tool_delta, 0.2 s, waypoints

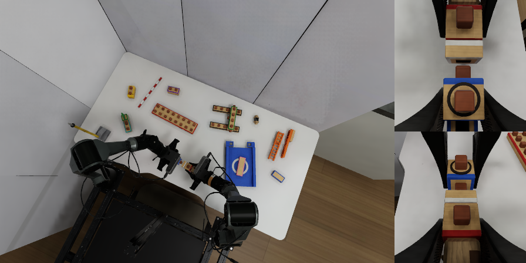R -39 1075 66, -74 52 43, 50 0 87, 31. L -105 1079 104, 44 87 -25, -50 0 -87, 31. Camera 1151, 0 97 22, 100 0 0

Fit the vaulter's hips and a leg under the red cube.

R500500500500500500469 L501500501500500500469
